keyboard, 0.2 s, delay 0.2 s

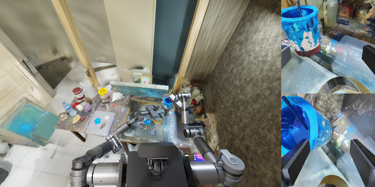R 339 1066 773, 7 92 38, 62 25 -74, 45. L 191 1093 714, 84 38 40, 43 0 -90, 78. Camera 1243, -2 75 66, 100 3 0

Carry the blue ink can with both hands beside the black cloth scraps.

R> a7 f2 w4 k1 e6 j3
